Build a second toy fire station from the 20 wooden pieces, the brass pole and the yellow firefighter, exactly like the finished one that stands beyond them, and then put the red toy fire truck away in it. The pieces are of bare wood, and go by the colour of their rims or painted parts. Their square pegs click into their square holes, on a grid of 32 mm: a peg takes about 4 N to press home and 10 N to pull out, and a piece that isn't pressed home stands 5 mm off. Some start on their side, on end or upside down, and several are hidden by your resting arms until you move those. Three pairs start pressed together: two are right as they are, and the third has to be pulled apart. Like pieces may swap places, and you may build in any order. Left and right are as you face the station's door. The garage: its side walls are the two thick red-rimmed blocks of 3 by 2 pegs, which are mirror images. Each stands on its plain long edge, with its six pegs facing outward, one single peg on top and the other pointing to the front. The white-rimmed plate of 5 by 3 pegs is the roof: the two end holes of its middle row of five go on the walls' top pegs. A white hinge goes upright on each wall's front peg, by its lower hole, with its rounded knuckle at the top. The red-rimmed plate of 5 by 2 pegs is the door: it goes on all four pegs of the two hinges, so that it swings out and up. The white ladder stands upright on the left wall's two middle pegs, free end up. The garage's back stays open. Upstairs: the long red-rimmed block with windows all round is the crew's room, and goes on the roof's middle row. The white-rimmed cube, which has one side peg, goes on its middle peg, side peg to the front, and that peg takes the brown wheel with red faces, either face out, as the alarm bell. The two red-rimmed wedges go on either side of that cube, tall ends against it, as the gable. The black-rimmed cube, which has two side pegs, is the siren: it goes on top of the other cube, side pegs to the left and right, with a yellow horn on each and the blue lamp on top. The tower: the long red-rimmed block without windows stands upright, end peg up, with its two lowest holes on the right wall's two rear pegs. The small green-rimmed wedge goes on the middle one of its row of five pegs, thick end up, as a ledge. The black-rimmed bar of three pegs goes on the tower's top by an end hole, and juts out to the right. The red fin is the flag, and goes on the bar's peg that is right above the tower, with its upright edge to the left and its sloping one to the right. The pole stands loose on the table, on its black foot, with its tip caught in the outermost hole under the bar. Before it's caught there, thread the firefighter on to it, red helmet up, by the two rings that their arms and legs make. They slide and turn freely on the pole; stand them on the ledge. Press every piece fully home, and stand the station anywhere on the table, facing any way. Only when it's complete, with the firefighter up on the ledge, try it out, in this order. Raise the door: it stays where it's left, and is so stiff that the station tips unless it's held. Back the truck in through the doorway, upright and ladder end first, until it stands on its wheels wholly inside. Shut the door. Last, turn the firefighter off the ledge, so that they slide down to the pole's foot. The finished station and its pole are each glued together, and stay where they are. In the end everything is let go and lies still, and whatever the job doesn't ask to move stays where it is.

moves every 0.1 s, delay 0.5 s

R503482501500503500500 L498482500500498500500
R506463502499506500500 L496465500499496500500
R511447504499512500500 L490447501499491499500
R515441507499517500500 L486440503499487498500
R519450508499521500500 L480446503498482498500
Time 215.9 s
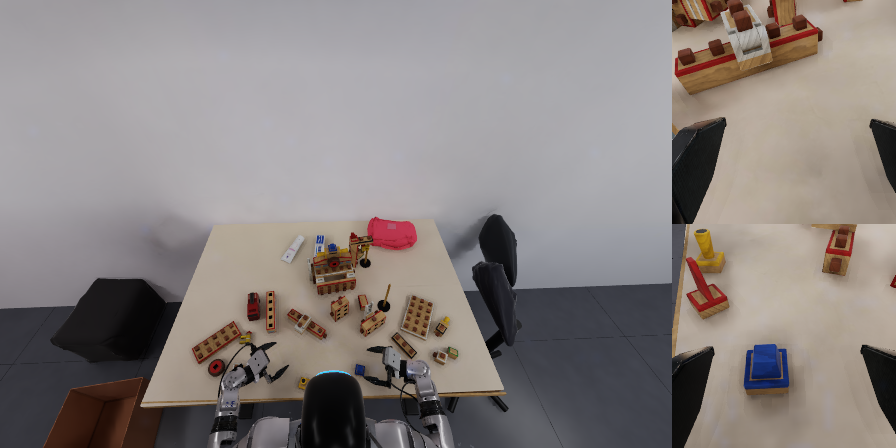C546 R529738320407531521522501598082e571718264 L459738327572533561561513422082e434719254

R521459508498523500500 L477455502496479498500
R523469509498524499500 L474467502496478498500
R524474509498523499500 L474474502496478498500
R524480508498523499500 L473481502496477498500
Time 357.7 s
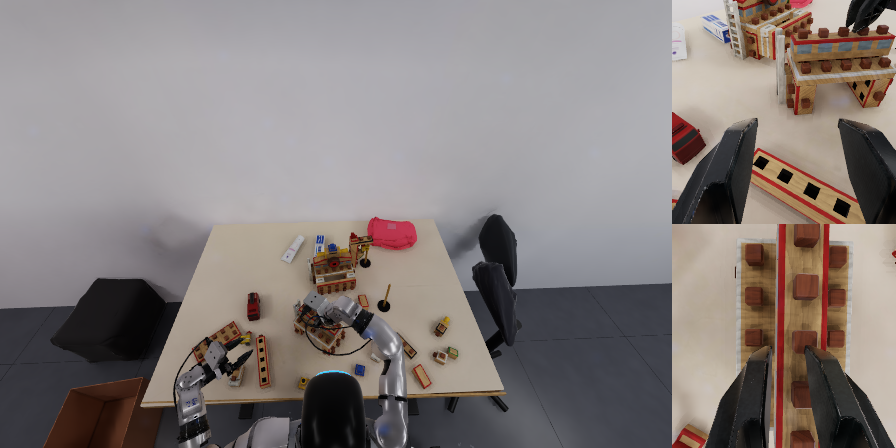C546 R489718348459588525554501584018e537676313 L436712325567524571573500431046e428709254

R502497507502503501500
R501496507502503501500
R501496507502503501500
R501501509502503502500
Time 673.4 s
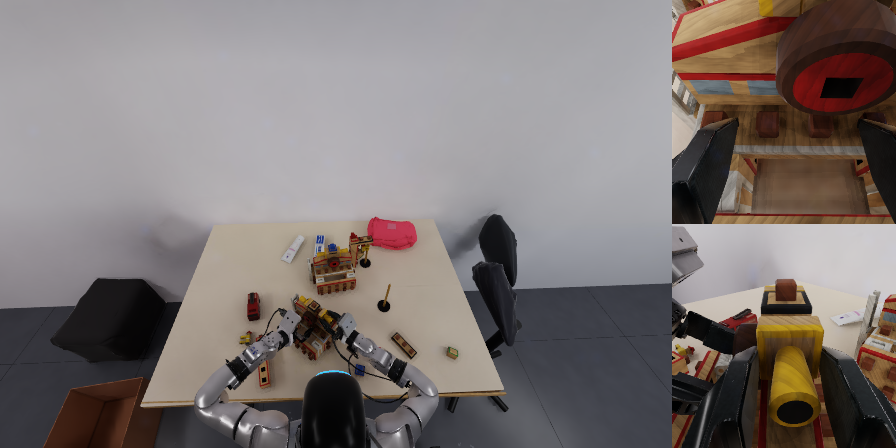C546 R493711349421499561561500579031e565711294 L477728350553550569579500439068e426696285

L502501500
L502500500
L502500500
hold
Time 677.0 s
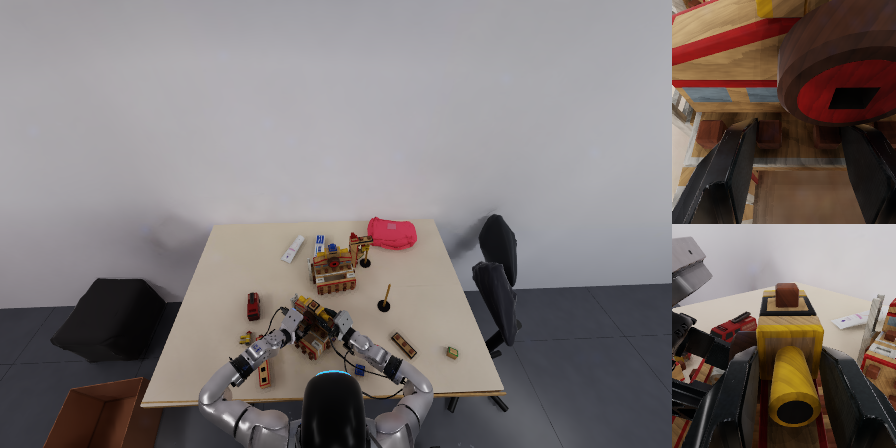C546 R490711351421498561561500579031e562711296 L478730352551550569580501440046e428698287

L501500498
L501500498
L501500498
L501500498
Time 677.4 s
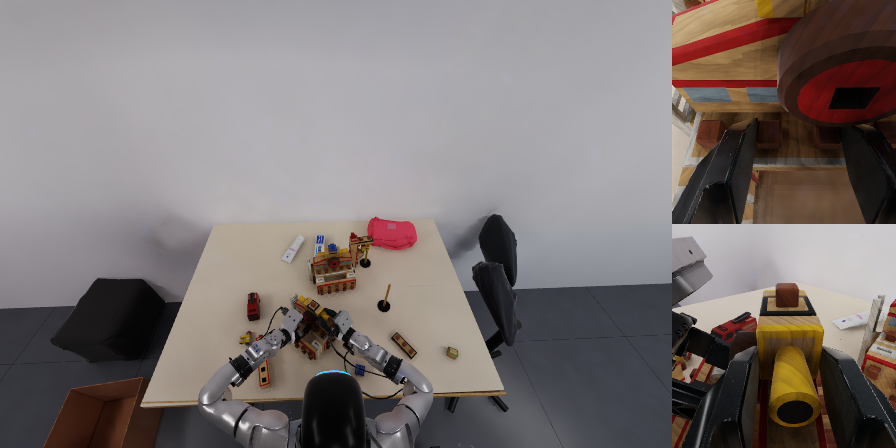C546 R490711351420498560560500580031e562711296 L478730352552550569580501440046e428698287

L501500498
L501500498
L501500498
hold
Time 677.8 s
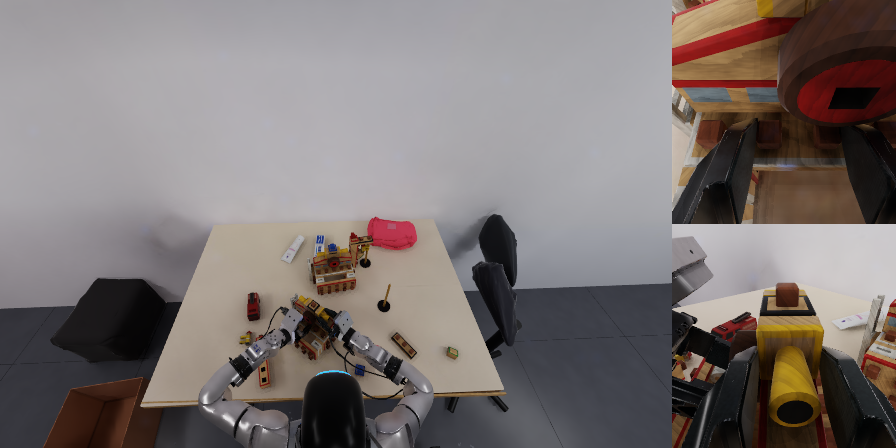C546 R490711351420498560560500580031e562711296 L478730352552550569580501440046e428698287

hold
R499500501 L503500498
R497499502 L505500497499502499490
R496499502500499500490 L507500496499503498490
R495498502 L509500495499504498490
R496498502 L510500495499504497490
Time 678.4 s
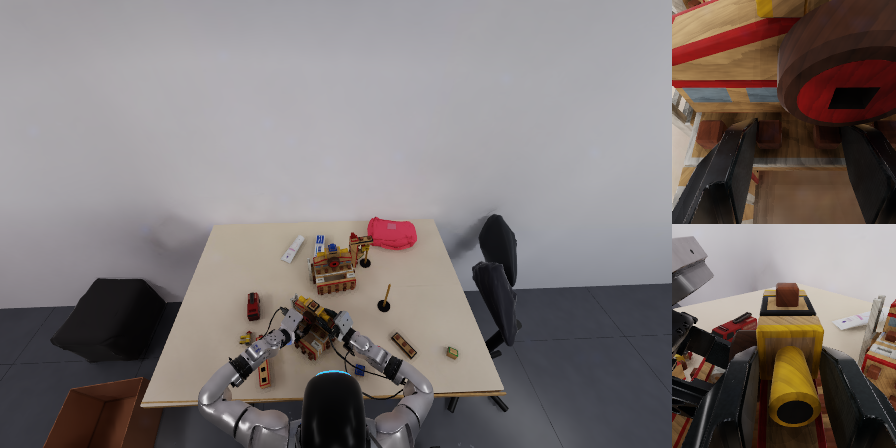C546 R490711351420497560560500580031e562711296 L478730352552550569580501440046e428697287

R497499502 L510500495499504497490
R498499501 L508500496499503498490
R499500501 L505500498
R500500501 L504499498499502499490
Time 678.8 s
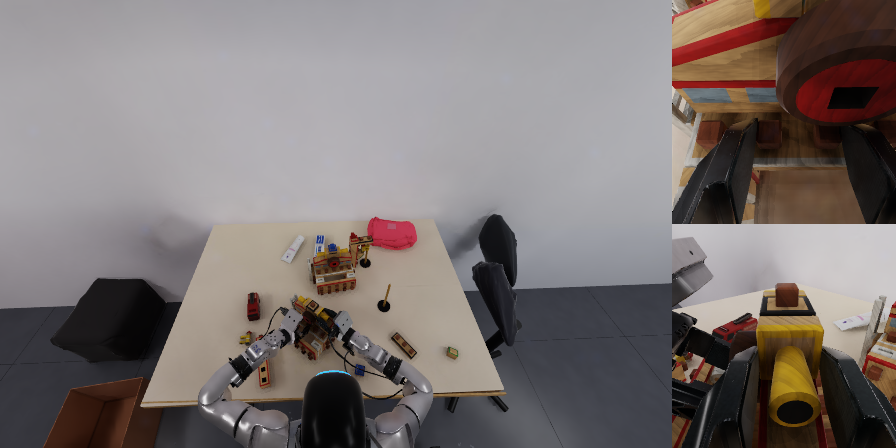C546 R490711351420497560560500580031e561712296 L477730352551551570580502440046e427697287

R501500501 L503499499
R502500500499501500490 L502500500500500499490
L502500500
L502499500
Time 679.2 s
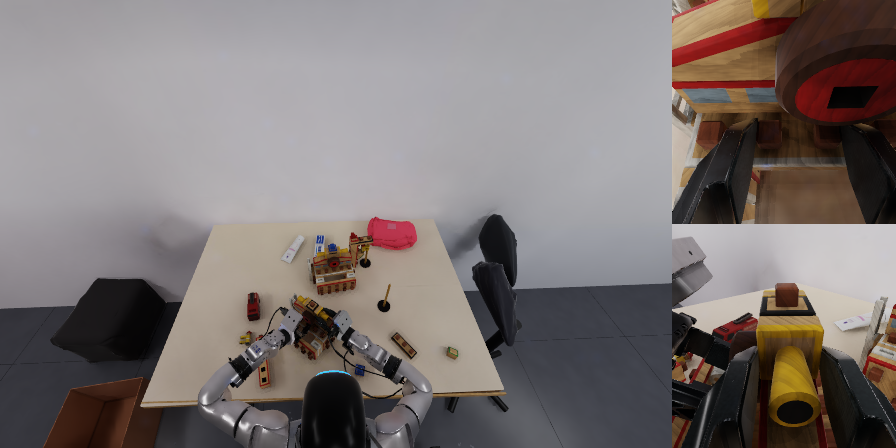C546 R489711351420498560560499580031e561711296 L477730352550550570580503440046e427697287

L502499500
L502500500
L502500500
L502500500
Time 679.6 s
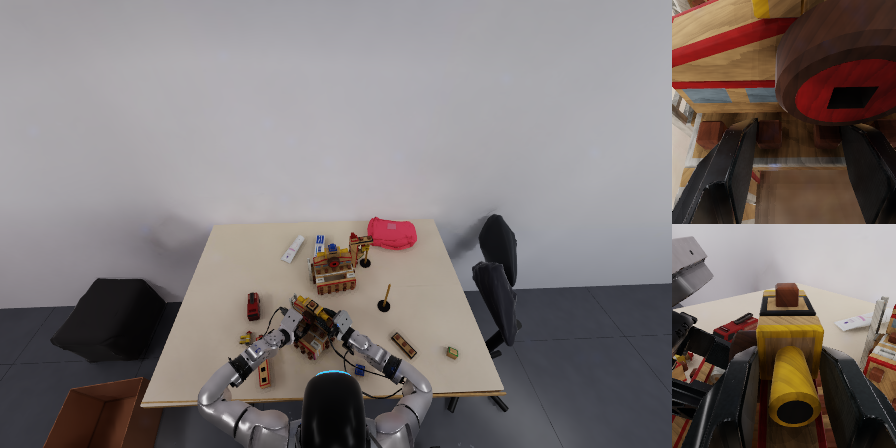C546 R489711351420498560560500580031e561711296 L477730352551551570580503440046e427697287

L502500500
L502500500
L502500500
L502499500
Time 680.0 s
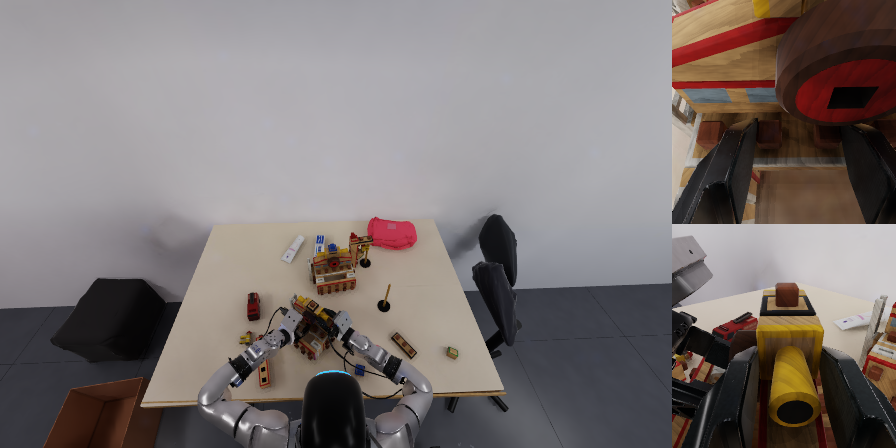C546 R489711351420498560560500580031e561711296 L477730352551551570580503440046e427697287

hold
hold
hold
R498499501500499500490 L503508494496502500490
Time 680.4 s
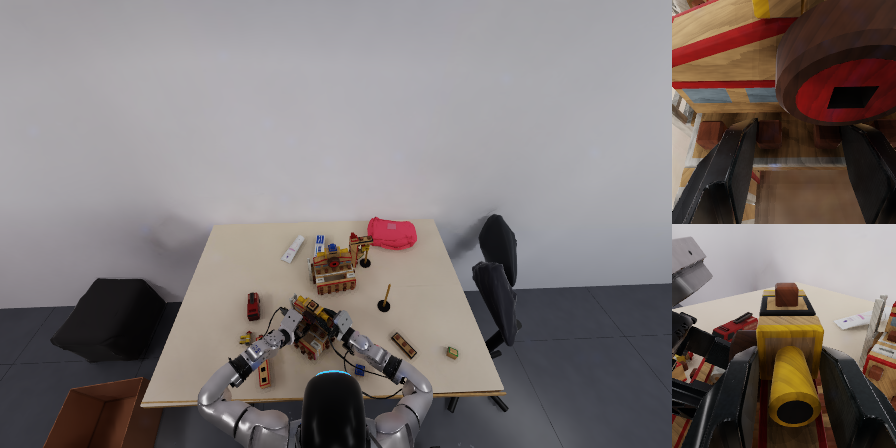C546 R489711351420498560560500580031e561711296 L477730352551551570580502440046e427697287

R496499501 L505516488493503500490
R494498501500498500490 L508523482489504500490
R492497501 L510530477486506500490
R493497501 L509528477487506500490
R494498500 L509527477487506500490
R494498499 L509527477487506501490
R495499499 L506520482490505501490
R496499499 L505515486492504501490
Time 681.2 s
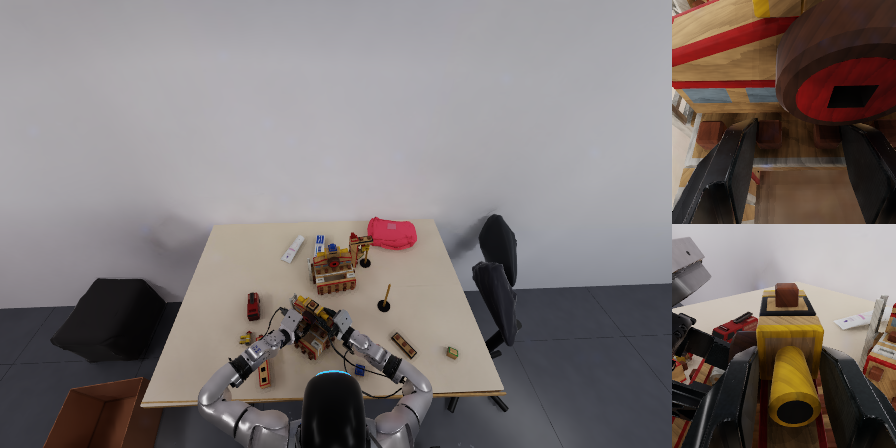C546 R489711351420498560560500580031e561711296 L477730352551550570580502441046e427697287

R497499499 L504512488494503501490
R497500499 L503509491495503501490
R497500499 L502507492496503501490
R497499499 L503507492496503501490
R498500499 L502505494497502501490
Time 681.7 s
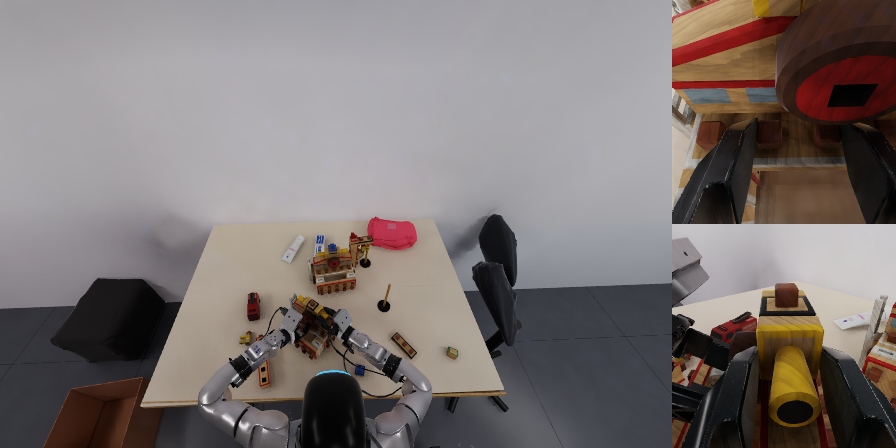C546 R489711352420499560560500580031e561711297 L477730353551549571581502441046e428697287

R499500498 L501503496498502501490
L501501497499501501490
R500500498 L500499499500501501490
hold
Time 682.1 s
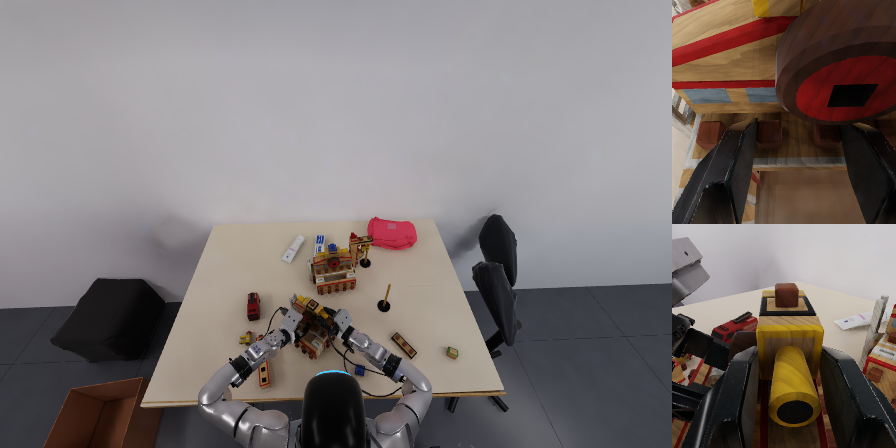C546 R489711352419499559559500581031e561711297 L477730353550550571581502441046e428697287

hold
hold
hold
hold
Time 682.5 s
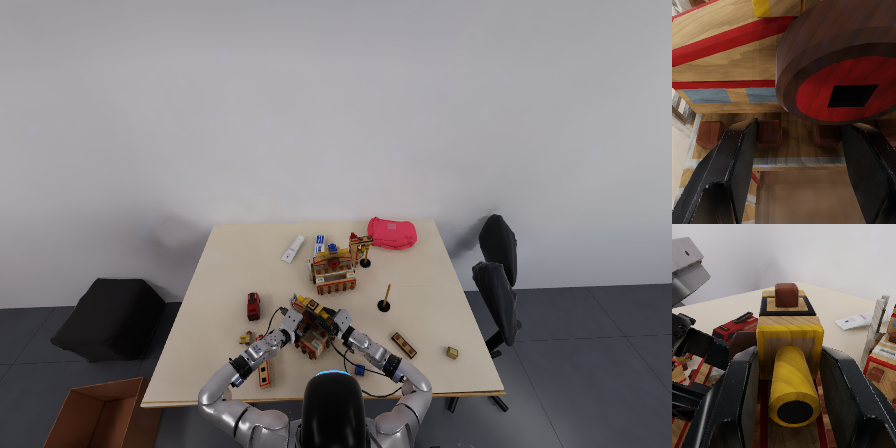C546 R489711352419498559559500581031e561711297 L477730353550550571581502441046e427697287

hold
hold
R496499501 L504500498500502499490
R494498502500499500490 L508500495499503498490
R491498503500498500490 L512500493499504497490
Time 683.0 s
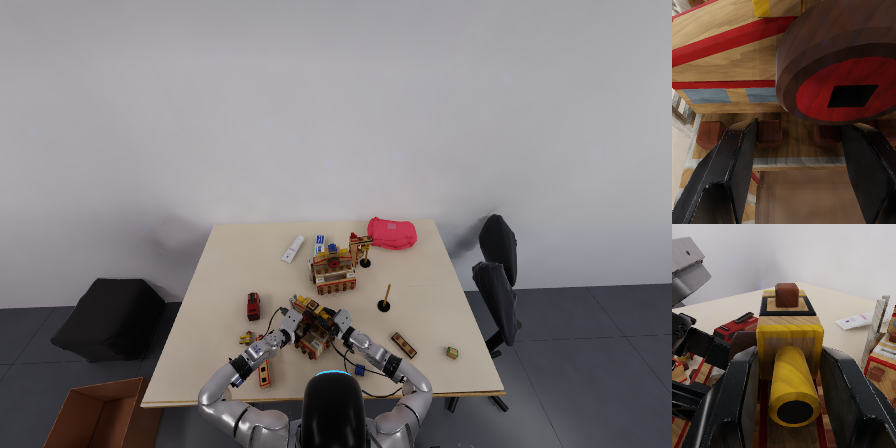C546 R489711352419498559559500581031e561711297 L477730352550550570580502441046e427697287

R490497504501498500490 L516500491498506496490
R492498503 L517500490498506496490
R494498502 L517500490498507495490
R494498501 L518500490498507495490
R495499500 L518500490498507495490
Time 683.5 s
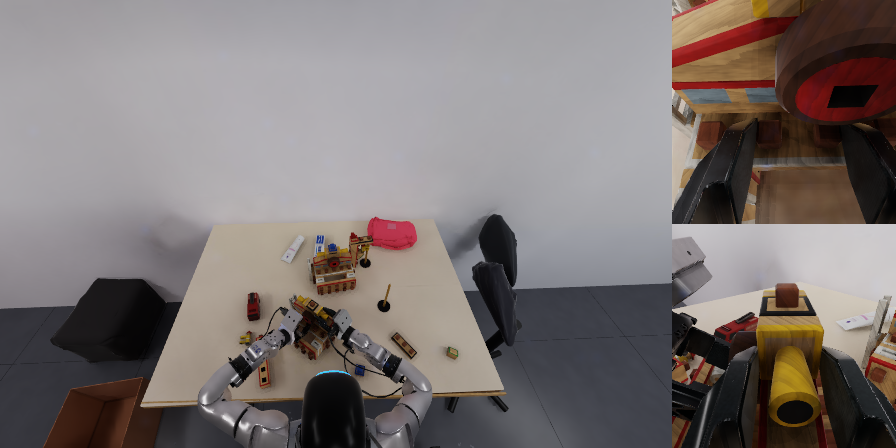C546 R489711352419498559559500581031e561711297 L477730352550551570580503440046e427697287

R495499500 L518501490497507495490
R497499499 L515501491498506496490
R499500499 L512501493498505496490
R500500498 L510500495499504497490
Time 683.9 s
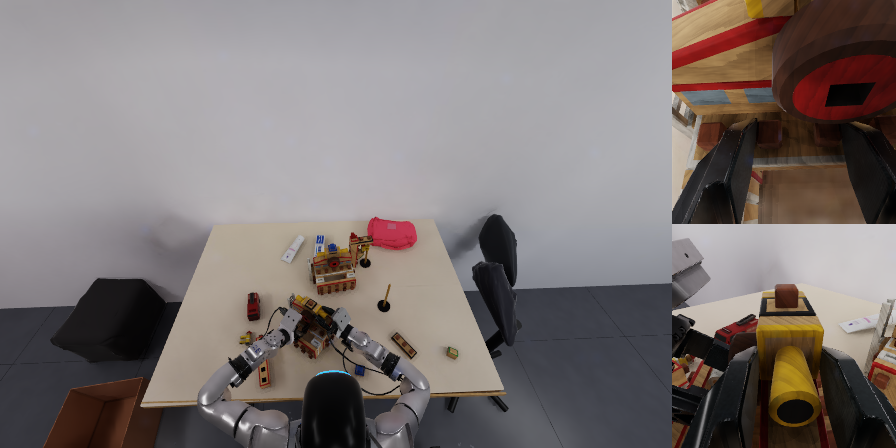C546 R488711353418498558558500582031e560711298 L476730353548551571581504442046e427697287

R501500498 L507500496499503497490
L507500496499502497490
R501500498500500500490 L505500498499501498490
R503501499 L503500499
R502500499 L502500500
L502500500
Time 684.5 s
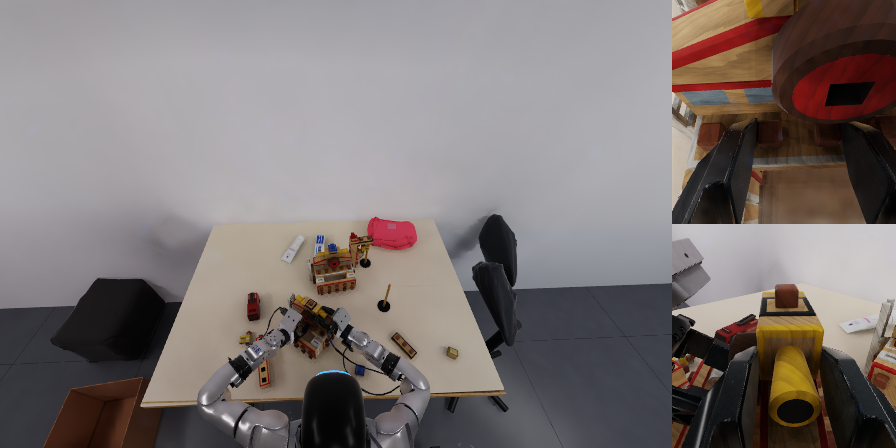C546 R488711353418498558558500582031e560711298 L476730353549551571581504442046e427697287

hold
hold
hold
R500501500499501500520 L501500500500499499522
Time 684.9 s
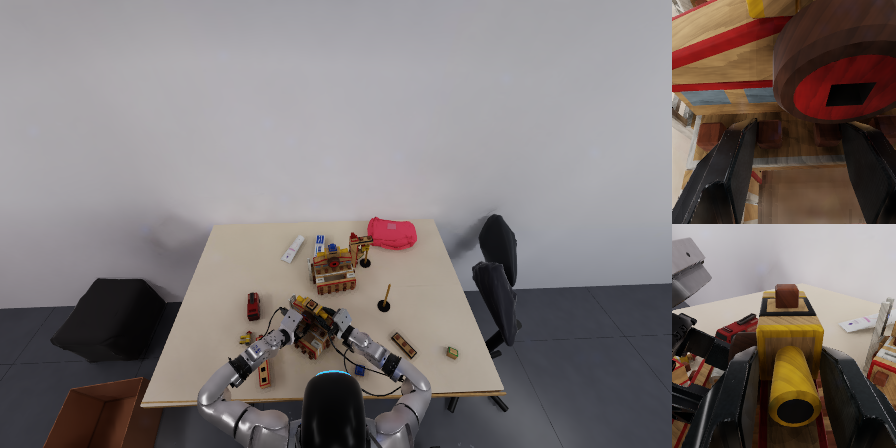C546 R489711352418498557557500582031e561711297 L477730352550551570580504440046e427697287

R500500500500501500520 L501500500500499499522
R500500500500500500516 L500500501500499499518
R498502498 L496501503
R498503498 L496502503501497501500
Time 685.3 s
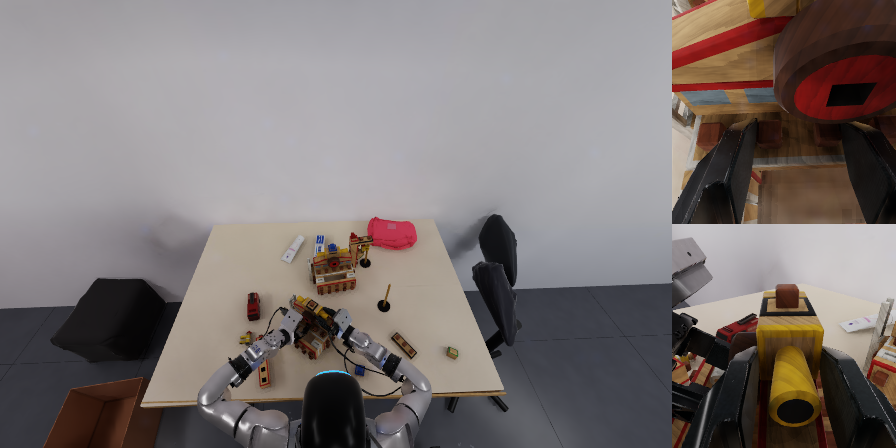C546 R489711352418498557557500582031e561711297 L477730352550551570580503440046e427697287

R499503499 L496502503501497501500
R499503499 L495502503501497501500
R502503496 L492500500500497502500
R505503493 L490498498500497502500
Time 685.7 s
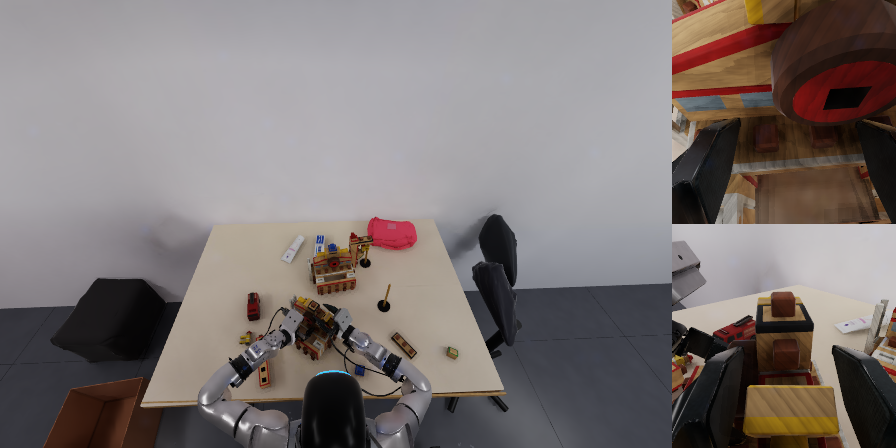C546 R489710352419497559559500581049e561711297 L478729351553550568579501438066e427697287

R509503489 L487495494500497501500
R511502488 L485492492501496501500
R513502486 L482490491502496502500
R514502484 L481487491502496502500
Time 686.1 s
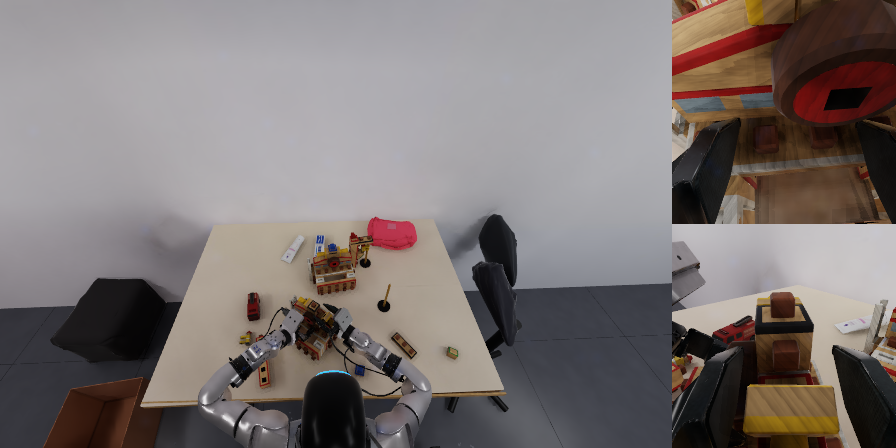C546 R489710353419497559559500581049e561711297 L479729351553550568579501438066e427697287

R521505480500497500500 L484490497502496502500
R527506477500495500500 L489494502502495502500
R522506481500495500500 L491498506502495502500
R520509482501492499506 L490500506502495503500
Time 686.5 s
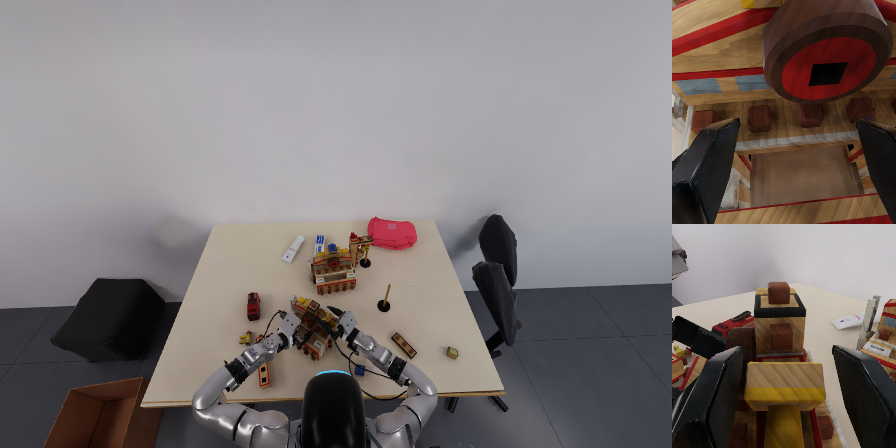C546 R493711350419497559559499581049e564710294 L477728348555551567578499437066e426695284

R522516482501490498506 L488500507502495503500
R529523482501489496500 L488500507502495503500
R520516488502492497500 L488501507502494503500
R519518487501493495500 L488501507502494503500
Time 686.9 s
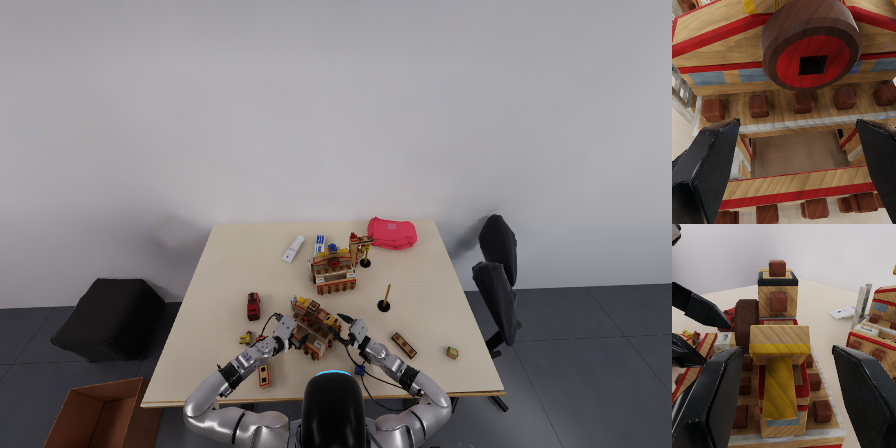C546 R502713344418498558558498582049e571708287 L475725344556550566577499436066e424690280

R521524482499492494500 L488501507502494503500
R526530479497491492500 L488501507502495503500
R518522485498493494500 L488501507502495504500
R518522484497494494500 L488501507502495504500
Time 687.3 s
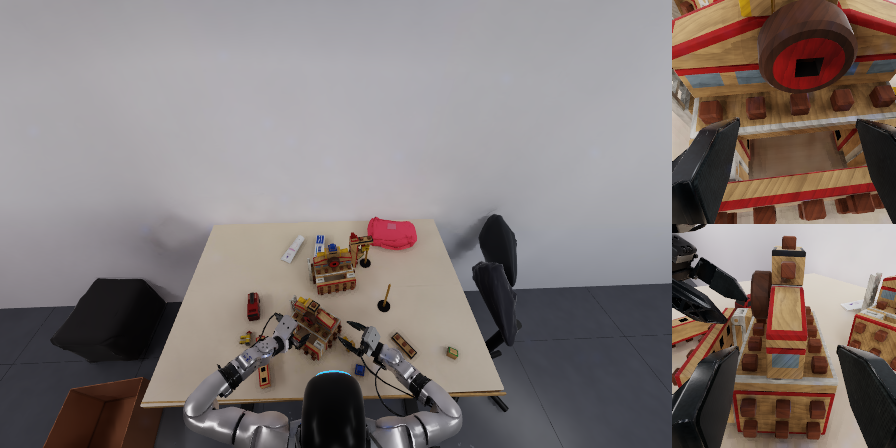C546 R511717339413499549549496587054e575706281 L476725344556550566577498436066e424690280

R521526479496493493500 L488501507502494504500
R525532474494492492500 L488501507502494503500
R518524481495494494500 L488501507502495503500
R516523481495494494500 L488501507502495503500
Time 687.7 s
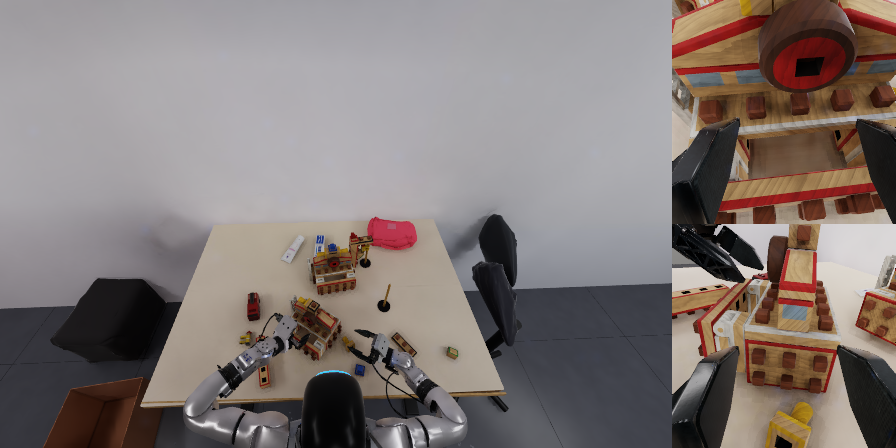C546 R518724334409504541541493591054e577705277 L476725344556549566577498436066e424690280

R515523479494494494500 L488501507502495504500
R516525478493494493500 L488501507502494504500
R513522480494495494500 L487501507502494504500
R512519482494496495500 L488501507501495504500
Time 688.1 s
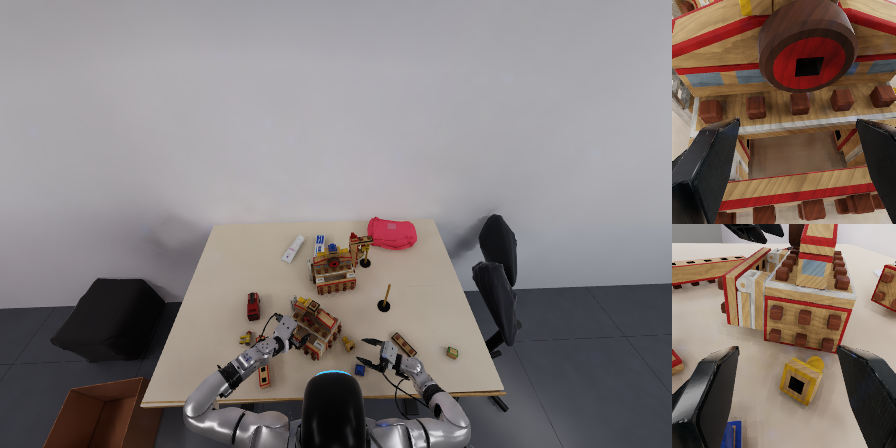C546 R524730328407510534534493594054e578704275 L476725344556549567577498436066e424690280

R506518485494497496500 L488501507501495504500
R502516488495497496500 L488501507502495504500
R499516489495498496500 L488501507502494503500
R498515489495498497500 L488501507502494503500
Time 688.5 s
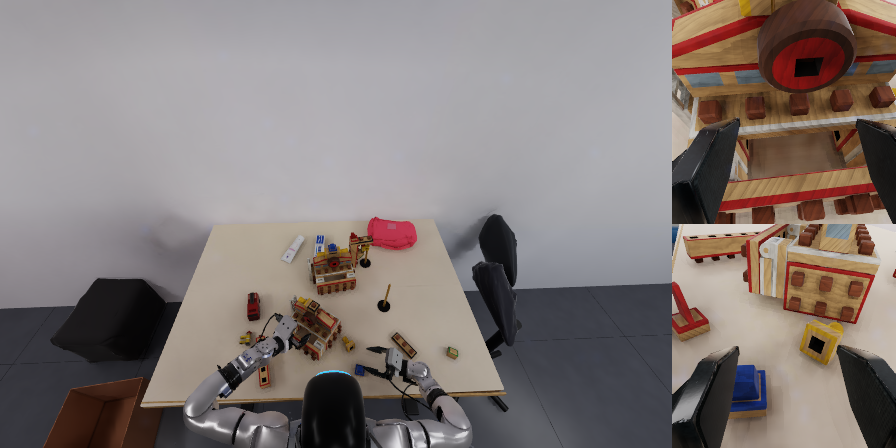C546 R529735323405516528527494596054e578704273 L476725344556549566577498436066e424691280

R498514490495498498500 L488501507502495503500
R497514489495498498500 L488501507502495503500
R499514490495498497500 L488501507502495503500
R500511492495499498500 L487501507501494504500
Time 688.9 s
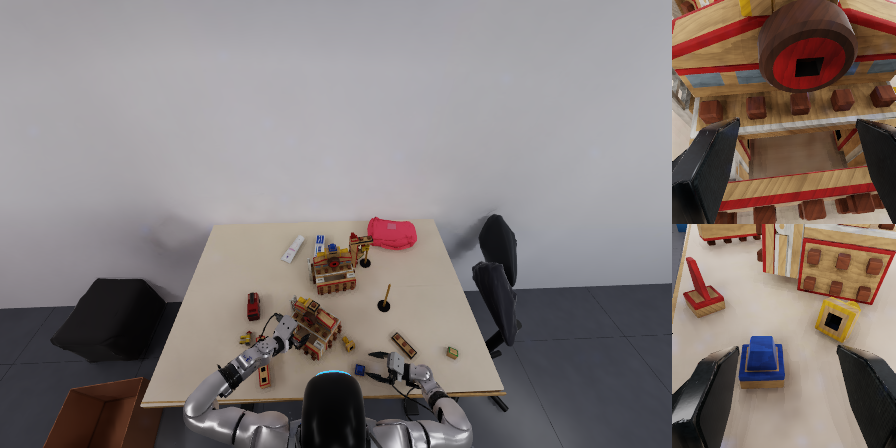C546 R531739320405521524523496597054e578704273 L476725344556550566577499436066e424690280

R500509493495499499500 L487501507501494504500
R501508494496500499500 L487501507502494504500
R501507494496499499500 L488501507502494503500
R501507494496499499500 L488500508502495503500
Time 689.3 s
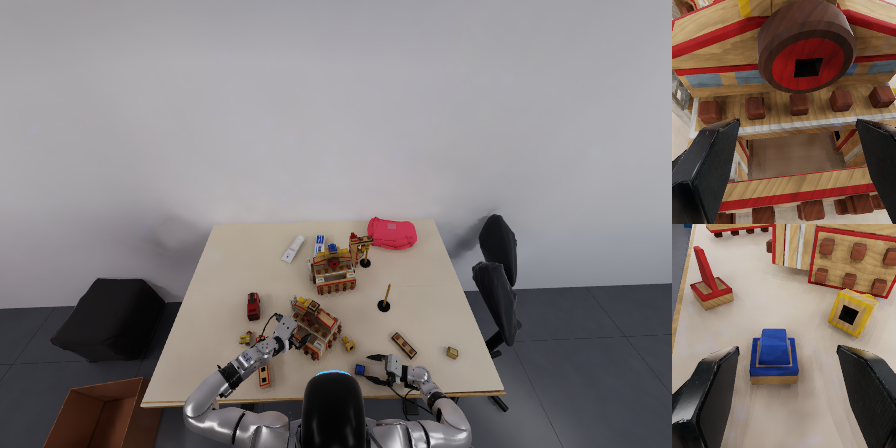C546 R529742318405523521521497598054e578705273 L476725344556549566577498436066e424690280

R501507494496500499500 L488501508502495504500
R502508494496500499500 L487501508502495504500
R502507493497500499500 L488501507502494504500
R502508493496499499500 L488501507502494503500
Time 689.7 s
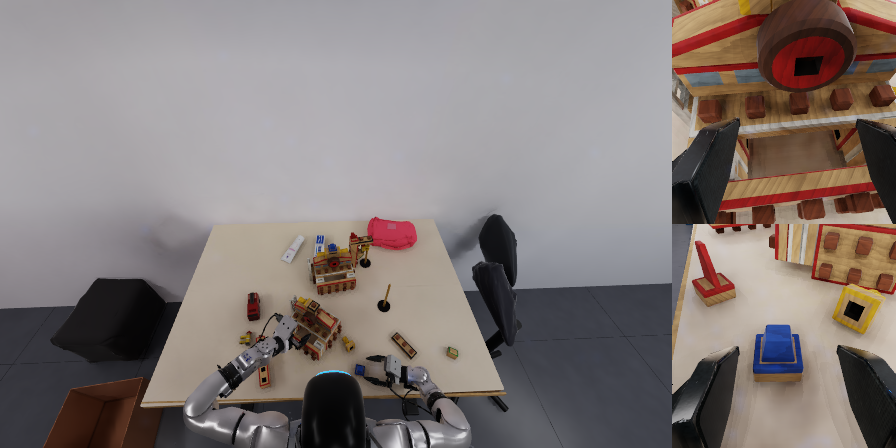C546 R529743317405524520520497598054e578705273 L476725344556550566577498436066e424690280

R501507493497499499500 L488501507502495503500
R501507494497500499500 L488501507502495503500
R501507494497500499500 L488501507502495504500
R501506494496499499500 L488501507502494504500
